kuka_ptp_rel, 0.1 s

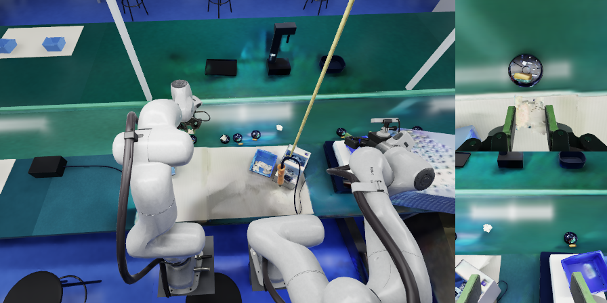R joints 3 -57 -57 -152 -1 154 -53, 352 -546 390, 84 1 -55, 1 -100 0, 86. L joints -1 23 -2 -112 1 135 -1, 615 162 114, 0 -1 -100, -3 -100 1, 29. Camera -178 6 1176, 52 -3 -85, -6 -100 0

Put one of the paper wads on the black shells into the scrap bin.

L: PTP_REL {A1 -0.92, A2 0.03, A3 -0.27, A4 0.04, A5 0.17, A6 -0.05, A7 -1.11}
L: GRIP(0.0)
